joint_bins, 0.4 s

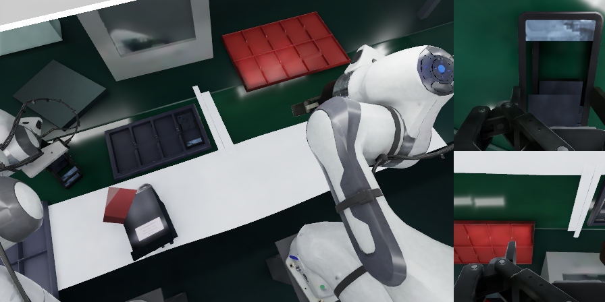R joints -22 -62 7 -159 18 124 -25, 350 -359 393, 47 0 -88, 0 100 0, 88. L joints 6 34 8 -108 -8 142 -10, 621 455 47, 2 -1 -100, -47 89 -1, 76. Camera 65 -22 957, 38 -14 -91, -34 -94 0

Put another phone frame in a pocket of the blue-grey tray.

128 128 128 128 128 128 128 255 114 122 126 119 130 131 122 144
